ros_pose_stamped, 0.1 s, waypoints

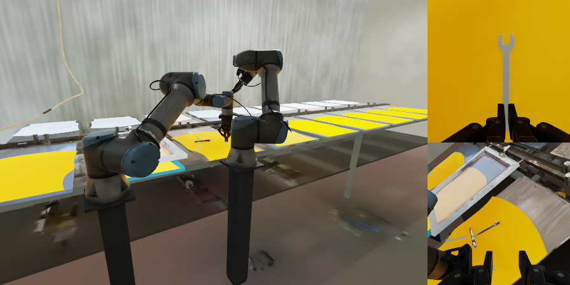R 570 -632 312, 11 74 -66, 77 -48 -41, 35. L 376 -458 14, 0 0 -100, -37 -93 0, 7. Camera -823 330 438, 83 -48 -29, -50 -87 0
right_pose: {position: {x: 0.5705, y: -0.6319, z: 0.3121}, orientation: {x: -0.832, y: -0.373, z: -0.221, w: 0.346}}
right_gripper: {position: 0.0346}
left_pose: {position: {x: 0.3765, y: -0.4584, z: 0.0143}, orientation: {x: -0.982, y: 0.190, z: 0.001, w: 0.001}}
left_gripper: {position: 0.0075}

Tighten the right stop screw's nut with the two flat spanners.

right_pose: {position: {x: 0.5706, y: -0.6315, z: 0.3119}, orientation: {x: -0.831, y: -0.374, z: -0.222, w: 0.346}}
right_gripper: {position: 0.0342}
left_pose: {position: {x: 0.3762, y: -0.4580, z: 0.0142}, orientation: {x: -0.982, y: 0.191, z: -0.003, w: -0.001}}
left_gripper: {position: 0.0000}
